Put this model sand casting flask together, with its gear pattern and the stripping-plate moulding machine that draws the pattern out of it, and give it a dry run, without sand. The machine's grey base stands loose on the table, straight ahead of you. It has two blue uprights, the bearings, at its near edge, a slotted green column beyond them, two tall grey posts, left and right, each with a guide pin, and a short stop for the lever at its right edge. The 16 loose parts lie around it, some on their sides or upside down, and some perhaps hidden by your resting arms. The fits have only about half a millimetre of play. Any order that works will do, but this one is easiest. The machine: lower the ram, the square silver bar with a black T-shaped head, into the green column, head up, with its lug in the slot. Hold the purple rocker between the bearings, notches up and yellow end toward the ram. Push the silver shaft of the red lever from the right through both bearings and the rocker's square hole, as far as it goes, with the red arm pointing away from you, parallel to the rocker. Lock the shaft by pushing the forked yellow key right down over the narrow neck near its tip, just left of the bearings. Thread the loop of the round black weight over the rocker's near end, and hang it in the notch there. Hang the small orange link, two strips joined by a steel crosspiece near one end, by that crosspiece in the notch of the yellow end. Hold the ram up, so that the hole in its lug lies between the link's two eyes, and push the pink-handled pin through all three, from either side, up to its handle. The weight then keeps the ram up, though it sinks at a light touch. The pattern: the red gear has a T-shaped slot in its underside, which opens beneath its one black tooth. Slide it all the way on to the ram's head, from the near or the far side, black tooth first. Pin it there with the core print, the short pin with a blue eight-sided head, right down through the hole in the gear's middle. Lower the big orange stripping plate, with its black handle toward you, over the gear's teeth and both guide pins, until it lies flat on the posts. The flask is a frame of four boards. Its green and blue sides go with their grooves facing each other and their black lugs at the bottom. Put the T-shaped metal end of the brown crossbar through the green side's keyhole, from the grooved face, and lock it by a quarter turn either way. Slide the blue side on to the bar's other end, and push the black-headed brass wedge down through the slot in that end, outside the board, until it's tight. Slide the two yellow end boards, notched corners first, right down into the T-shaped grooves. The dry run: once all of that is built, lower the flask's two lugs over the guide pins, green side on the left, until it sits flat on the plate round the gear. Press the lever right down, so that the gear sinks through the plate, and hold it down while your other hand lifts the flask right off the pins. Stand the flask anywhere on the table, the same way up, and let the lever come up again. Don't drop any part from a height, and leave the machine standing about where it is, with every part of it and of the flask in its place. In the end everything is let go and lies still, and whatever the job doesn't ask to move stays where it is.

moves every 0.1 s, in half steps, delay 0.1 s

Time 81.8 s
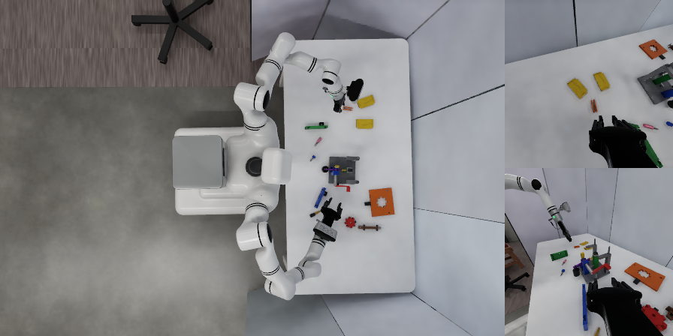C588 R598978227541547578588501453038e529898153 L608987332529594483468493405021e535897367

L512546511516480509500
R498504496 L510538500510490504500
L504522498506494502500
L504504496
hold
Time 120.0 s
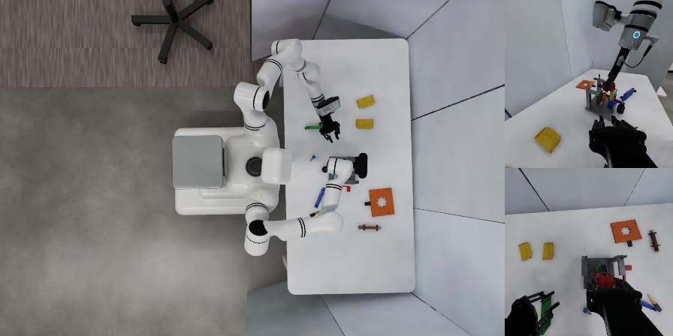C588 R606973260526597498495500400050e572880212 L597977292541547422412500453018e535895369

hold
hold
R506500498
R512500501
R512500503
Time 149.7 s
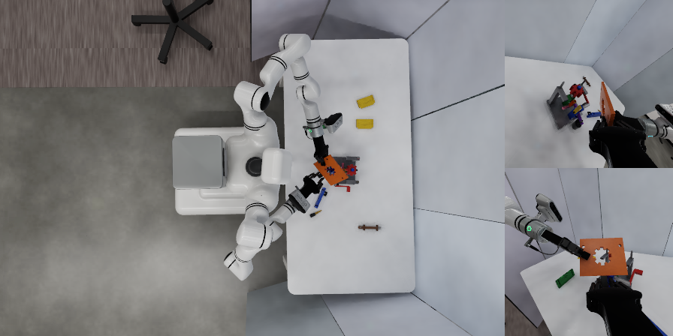C588 R581972254568538563564513424024e490914170 L583958265528550418444439444008e541883371

R500500500498500500484
R500498500500500500491
R500500500500500500493
R500500500500500500493
R500500500500500500493
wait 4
L500500500502502500514
L500500500502502500509
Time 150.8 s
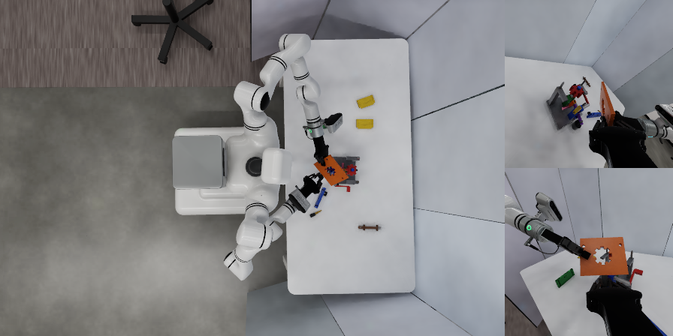C588 R581972254568538563564512424016e490914170 L583958265528550418444440444008e541883371

L500498500500500500506
hold
hold
hold
R508492498498502508490 L508486508
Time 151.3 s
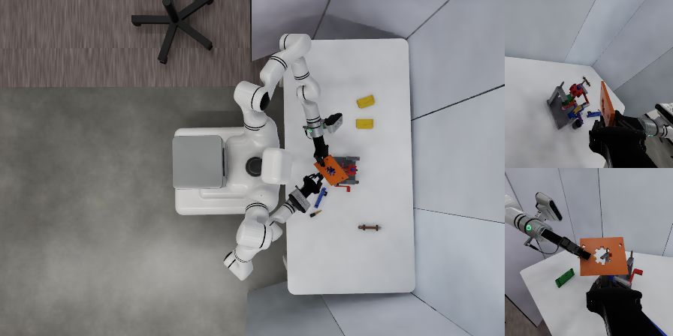C588 R581972254568538563564512424016e492914170 L583958265528550418443440444016e542882371

R514484499497504516490 L513472517
R537462490497502528490 L519462525500502496500
R551454476496500540490 L519458529502502494500
R565442471490498544490 L526492553509508474500
R565446469486498545490 L532526578514516455500
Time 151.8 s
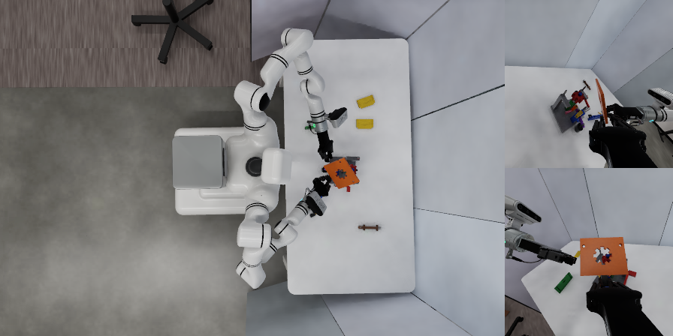C588 R591964249555559559554529421016e511909163 L588951272530549418436447445016e541877372

R559448483480502541490 L534568592518516451500
R547456490476508539490e673426520 L530586585518516451500
R530468507472516533490 L523594565516516455500e452596490
R523478513469522527490 L520592551516514459500e459600474
R507488530469522523490 L509572520511512470500
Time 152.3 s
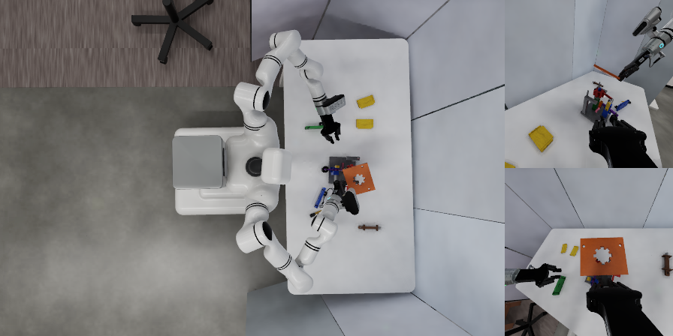C588 R602955246537584540532529410016e549895165 L596969291539548421415487450016e533888373

R498496538469524523490 L506550500507506482500
R484510553467528519490 L504520492502504490500
R473518567467530515490 L496508496
R469524565474520509490
R474530551480514505490
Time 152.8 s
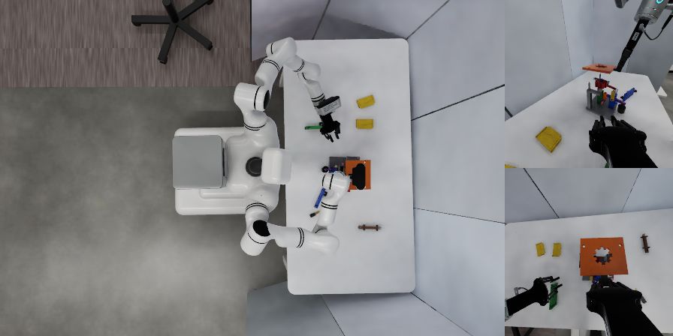C588 R600958256527596506500506400016e569889198 L598977293541547422412500453016e530898369

R485534525490506504490
R494532510
R500520498
R498506498
hold
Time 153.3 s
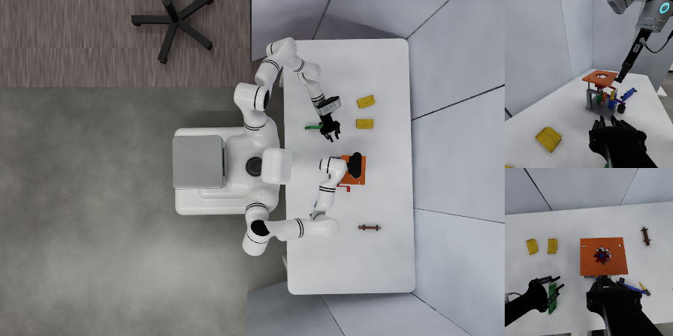C588 R597964261525597499496500400016e568890210 L598978293541547422412500453016e530898369

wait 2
R502502498
R502502498498500498490
R500508500
R498512502
R500512500
R500510498
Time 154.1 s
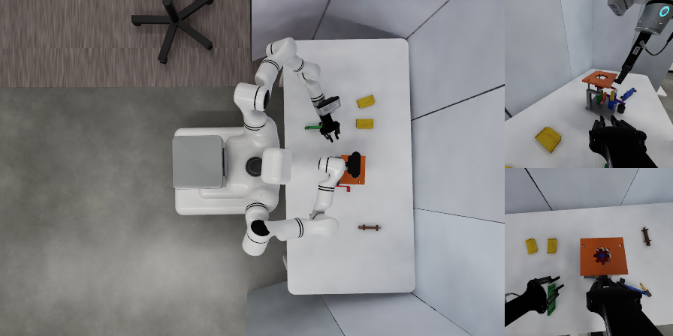C588 R597966261526597498496499400016e568890210 L598978293541547422412500453016e530898369

R500512500e504490500
R500512500e506490500
R502510498
R500512500
R500514500
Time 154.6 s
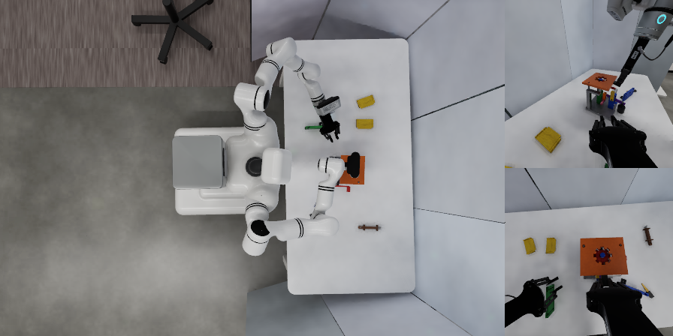C588 R597968261526597498496499400016e568890210 L598978293541547422412500453016e530898369

R500514500
R500514498
R500514498
R500514500e504492502
R500514500e504492502
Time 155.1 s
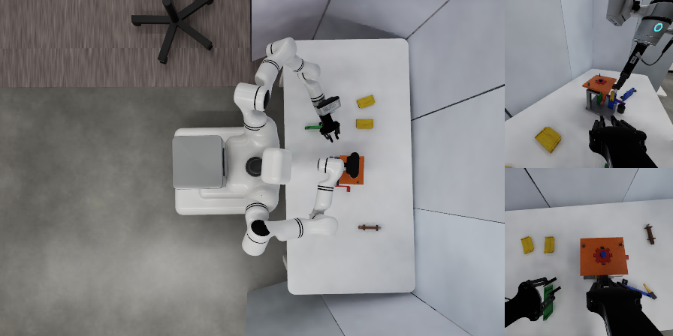C588 R597972261526597498496499400016e568891210 L598978293541547422412500453016e530898369

R502512498
R500510498
R500508498
R500506500
R500504500
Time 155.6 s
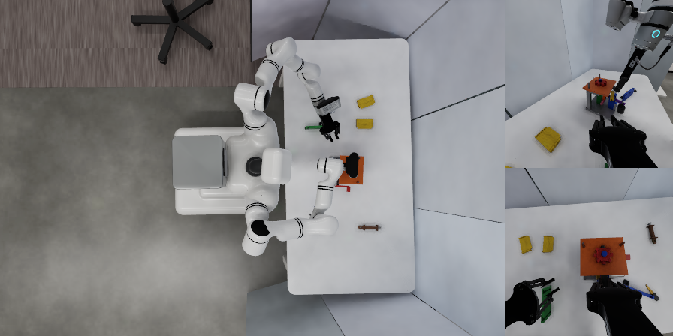C588 R597974261526597498496500400016e568890210 L598978293541547422412500453016e530898369

hold
R500500500
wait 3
R500500500500500500514
R500500500500500500508
R500500500500500500505
hold
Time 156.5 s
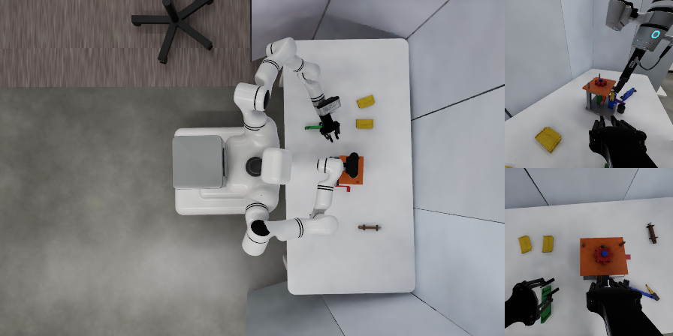C588 R597974261526597498496499400024e568890210 L598978293541547422412500453016e531897369

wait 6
R500482500 L500498508508504496500
R500464500 L497498516516510491500
R506450492500500496500 L499500526531520483500
R511444482500500492500 L499500530541528480500
R527464441499500482500 L501496532545534476500
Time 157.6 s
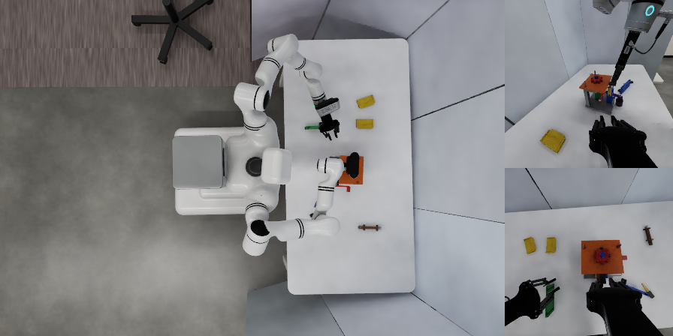C588 R597965260528596499496500400024e569888205 L596978296536558427407516467016e534890371

R540488404499500476500 L503496532549538476500
R546514376497502476500 L503496528547542478500
R550526376499504478500 L507494524545544480500
R548536376499504480500 L507498524543546482500
R548542378499502480500 L509494518541550482500e554442466
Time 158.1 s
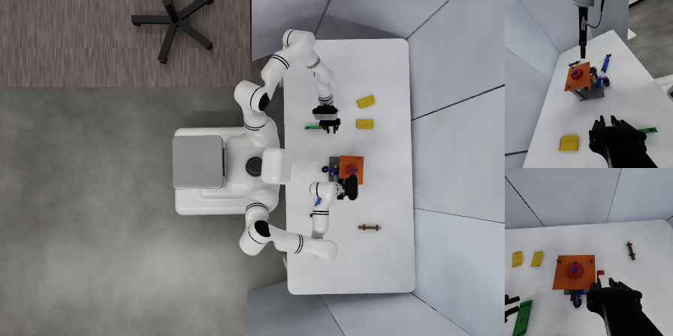C588 R607967237546589499497500400024e566890186 L594978302524578441407536511016e545874370

R545548382499502480500 L509496516539548486500e546452464
R543550384499502480500e428526415 L503498514537552488500
R543556386499502480500e423530430 L503500514534554492500
R541564388499502480500 L506500510534554494500
R538568404497500482500 L504504510532556495500
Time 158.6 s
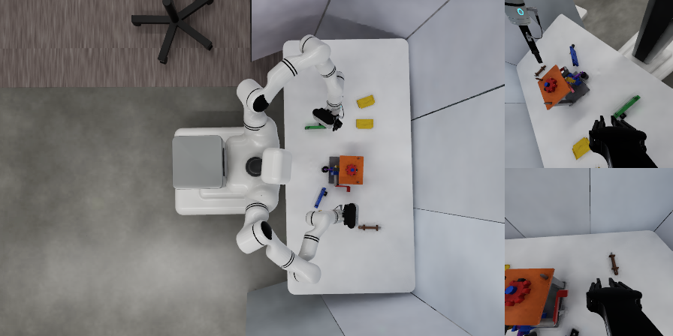C588 R619980209562579499497501400024e550896165 L594978306510592462429533562016e558863360

R536568420497500484500 L500508510532560499500
R524554457501500488500 L500510510530560503500
R515542483500498492500 L500512506528560505500e528538451
R508520500 L500516504524554509500e522552453
R500506502 L494524506520550511500
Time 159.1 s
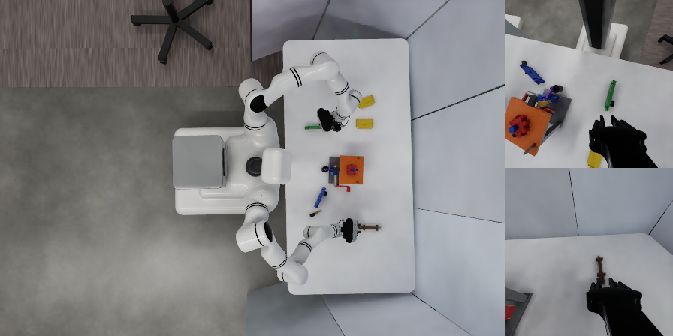C588 R627994195571571498498499400024e540903163 L594981309494599488473510596016e566866347

L494522502514536509500
L500516494510524506500
L500508498506510502500e501526486
Le496516504
hold
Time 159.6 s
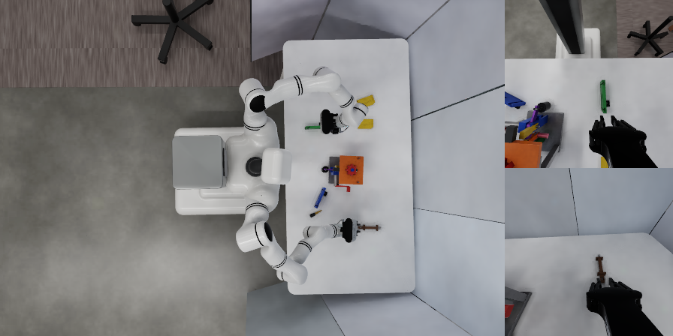C588 R627994195571571498498500400024e540904163 L594985310487599499497500600016e569874338

hold
hold
hold
hold
L494514500
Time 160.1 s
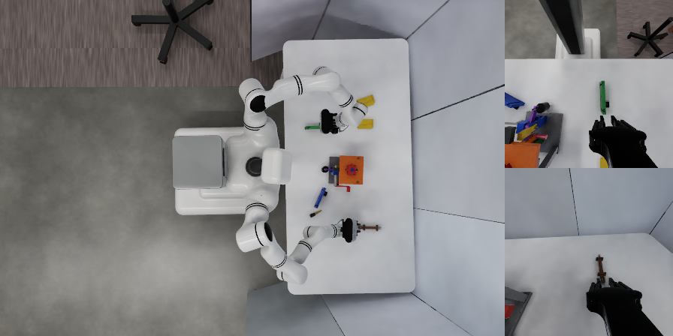C588 R627994195571571498498500400024e540904163 L593985310487599500496500600016e569875338

L486530499
L478540499
L480538499e486546509
L484532499e486546509
L486530503
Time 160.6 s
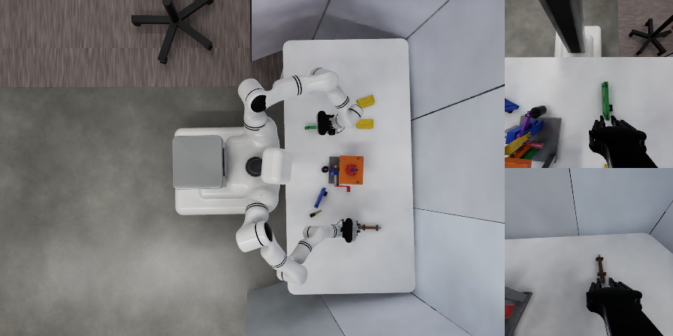C588 R627994195571571498498500400024e540904163 L591992309488599499497500600016e567880339

L492524502
L496518500
L496514502
L496514502e492522502
L498514502e490524500
